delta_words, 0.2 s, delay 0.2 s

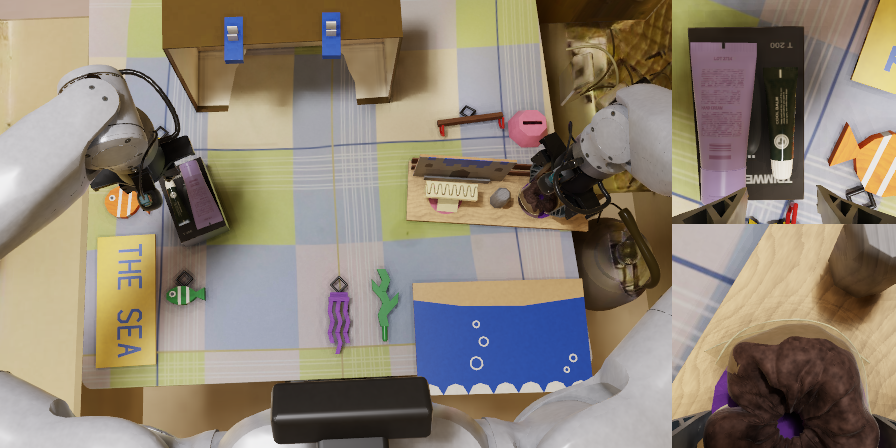R 343 1084 289, -23 97 -11, -45 0 89, 59. L -263 956 280, 0 100 0, -93 1 -37, 26. Camera 1116, 0 98 22, 100 0 0

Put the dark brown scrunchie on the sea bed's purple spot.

R right 7 up 33 away 3 tipaway 0 open 1 L right 0 tipaway 0 close 1
